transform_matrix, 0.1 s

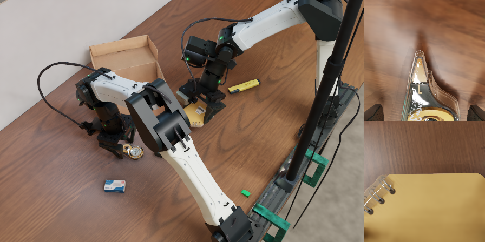R 306 -23 59, 6 47 -88, 99 -16 -2, 79. L 413 179 17, -22 -5 -97, 25 -97 -1, 57. Camera -117 601 956, 38 -50 -78, -80 -61 0
right matrix: 0.148 0.987 0.058 0.306 0.866 -0.158 0.474 -0.023 0.477 -0.020 -0.878 0.059; gripper: 0.079
left matrix: 0.943 0.247 -0.224 0.413 0.242 -0.969 -0.047 0.179 -0.228 -0.010 -0.974 0.017; gripper: 0.057

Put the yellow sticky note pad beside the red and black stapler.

right matrix: -0.001 1.000 -0.009 0.297 0.867 0.006 0.498 0.003 0.498 -0.007 -0.867 0.030; gripper: 0.039
left matrix: 0.943 0.248 -0.224 0.413 0.244 -0.969 -0.047 0.179 -0.228 -0.010 -0.974 0.017
